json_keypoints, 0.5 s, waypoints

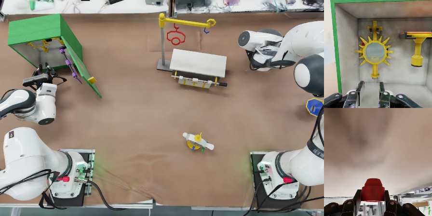R 638 -616 78, 21 -78 -58, 97 22 6, 40. L 536 712 110, 96 28 -8, 28 -96 0, 27. Camera -38 26 1051, 32 2 -95, 0 -100 -2
{"right": {"points": [613.2, -521.7, 148.3, 609.1, -622.3, 76.4, 667.4, -609.3, 79.8]}, "left": {"points": [420.8, 678.1, 119.6, 542.2, 689.1, 109.7, 529.1, 734.1, 109.9]}}

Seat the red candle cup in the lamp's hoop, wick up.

{"right": {"points": [530.8, -344.0, 250.5, 570.8, -426.1, 172.0, 588.1, -415.6, 172.5]}, "left": {"points": [420.9, 678.0, 119.5, 542.2, 689.1, 109.8, 529.1, 734.0, 109.9]}}
